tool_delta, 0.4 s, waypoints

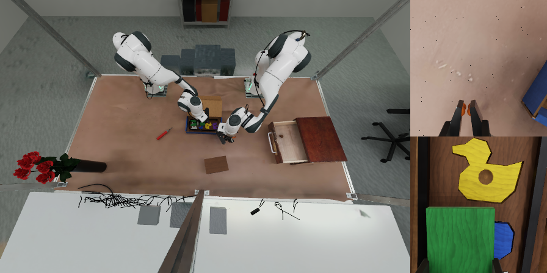R -74 1021 470, 0 100 1, 3 1 -100, 58. L 167 970 301, 0 100 0, -47 -1 88, 29. Camera 1063, -1 95 31, 100 1 0

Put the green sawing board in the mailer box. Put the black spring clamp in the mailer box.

R499503516499500500460 L500500500500500500471
